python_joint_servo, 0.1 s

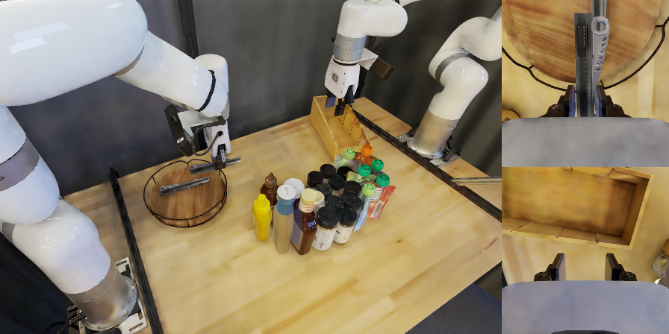R joints 156 18 -185 37 -3 55 161, 178 -232 172, 0 0 -100, -99 14 0, 43. L joints 29 -3 -2 42 -1 43 -144, 193 175 112, 1 1 -100, 99 -15 1, 22. Camera -389 396 690, 62 -35 -70, -49 -87 0
right.servo_j([2.718, 0.318, -3.238, 0.641, -0.052, 0.955, 2.807])
right.gripper.move(0.043)
left.servo_j([0.498, -0.046, -0.036, 0.731, -0.015, 0.758, -2.510])
left.gripper.move(0.022)

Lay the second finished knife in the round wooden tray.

right.gripper.move(0.044)
left.servo_j([0.509, -0.194, -0.007, 0.543, -0.029, 0.713, -2.475])
left.gripper.move(0.000)
